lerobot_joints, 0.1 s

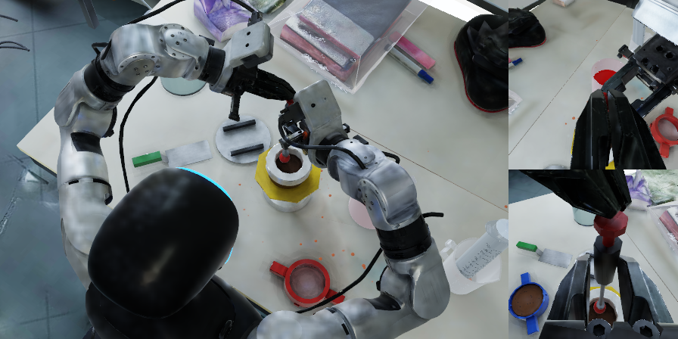R joints -76 -48 26 -12 87 66 4, 327 18 246, 43 79 -43, 88 -48 0, 17. L joints -86 60 -24 -2 -82 70 -25, 327 26 301, 38 -81 -44, -91 -42 1, 0. Camera -79 -151 927, 39 22 -89, 50 -87 0
{"right_j1.pos": -76.1, "right_j2.pos": -48.5, "right_j3.pos": 25.8, "right_j4.pos": -12.0, "right_j5.pos": 87.0, "right_j6.pos": 66.0, "right_j7.pos": 3.7, "right_grip.pos": 20, "left_j1.pos": -86.3, "left_j2.pos": 60.4, "left_j3.pos": -24.4, "left_j4.pos": -1.9, "left_j5.pos": -81.7, "left_j6.pos": 70.5, "left_j7.pos": -25.1, "left_grip.pos": 0}

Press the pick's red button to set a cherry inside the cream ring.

{"right_j1.pos": -76.1, "right_j2.pos": -48.5, "right_j3.pos": 25.9, "right_j4.pos": -12.0, "right_j5.pos": 87.0, "right_j6.pos": 66.0, "right_j7.pos": 3.7, "right_grip.pos": 0, "left_j1.pos": -83.1, "left_j2.pos": 60.3, "left_j3.pos": -24.1, "left_j4.pos": -4.4, "left_j5.pos": -81.8, "left_j6.pos": 68.3, "left_j7.pos": -23.3, "left_grip.pos": 0}
